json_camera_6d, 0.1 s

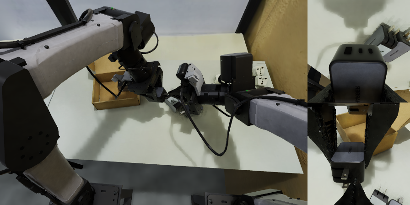R 57 -26 501, -83 -4 56, 35 -82 45, 0. L 10 -28 515, 44 56 70, 37 -83 42, 40. Camera 567, -5 -47 -88
{"right": {"position": [0.057, -0.026, 0.501], "rotation": [-0.442, -0.572, -0.692, 0.350, -0.819, 0.454], "gripper": 0.000}, "left": {"position": [0.010, -0.028, 0.515], "rotation": [-0.818, -0.071, 0.572, 0.368, -0.827, 0.424], "gripper": 0.040}}

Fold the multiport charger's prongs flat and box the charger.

{"right": {"position": [0.049, -0.028, 0.500], "rotation": [-0.447, -0.560, -0.698, 0.345, -0.828, 0.443], "gripper": 0.000}, "left": {"position": [0.012, -0.030, 0.516], "rotation": [-0.814, -0.078, 0.575, 0.370, -0.833, 0.411], "gripper": 0.027}}
